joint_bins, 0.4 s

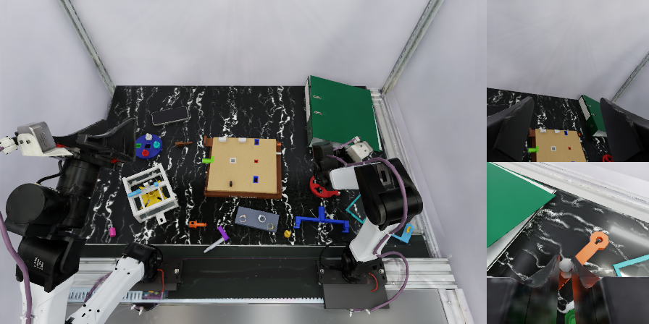R joints 14 100 37 15 69 47, 345 -371 68, 46 -85 -26, -88 -48 -1, 13. L joints -18 32 73 -25 -8 -23, 175 260 517, 95 -16 28, -27 -87 41, 77. Camera -178 10 968, 51 1 -86, 0 -100 -1

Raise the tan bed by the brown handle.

122 117 185 39 107 164 0 121 171 149 122 123 131 88
